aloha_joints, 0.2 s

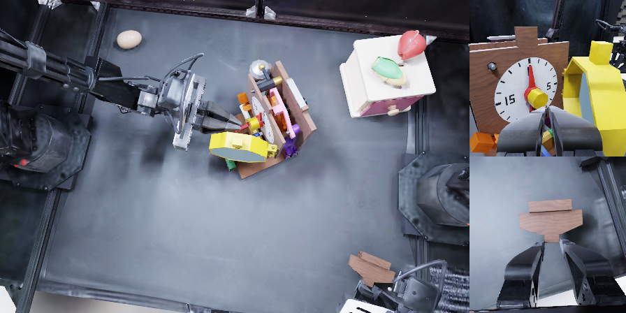R joints 57 13 21 -10 84 168, -210 -289 69, 48 -12 -87, -28 -96 -2, 21. L joints 23 12 52 32 -63 -13, 72 15 140, -11 -99 -9, -99 11 -1, 0. Camera -128 -18 718, 23 4 -97, 13 -99 -1
[0.395, 0.217, 0.910, 0.567, -1.108, -0.223, 0.00, 1.002, 0.225, 0.375, -0.166, 1.458, 2.934, 0.31]

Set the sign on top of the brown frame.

[0.395, 0.217, 0.910, 0.567, -1.108, -0.223, 0.00, 0.942, 0.152, 0.400, -0.152, 1.443, 2.896, 0.00]
